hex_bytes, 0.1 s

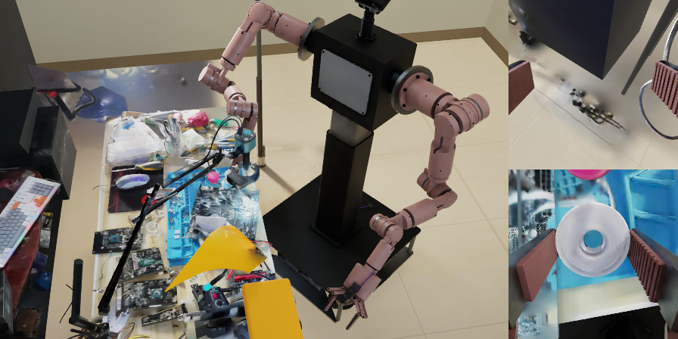R -86 1469 1502, -26 97 1, 5 0 100, 53. L 256 1519 899, -54 67 -51, -69 -1 72, 81. Base. Camera 1512, 0 69 72, 100 0 0

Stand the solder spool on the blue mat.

7EF80083B8008008007E0800800800800800800000800800800
